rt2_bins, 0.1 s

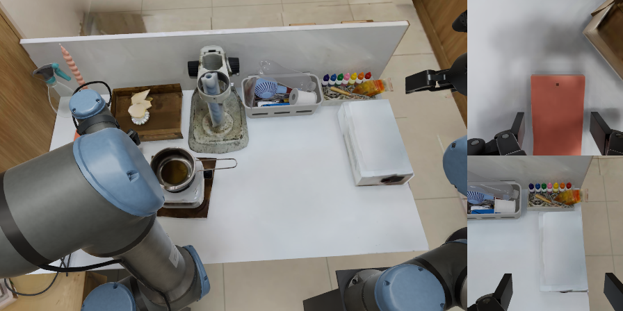R 369 -363 401, 45 1 -89, -1 -100 -2, 87. L 434 361 12, 0 0 -100, 76 -65 0, 65. Camera -31 48 954, 44 -2 -90, -6 -100 -1

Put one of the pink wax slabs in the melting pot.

0 128 128 128 128 128 128 0 128 128 128 128 128 128 67
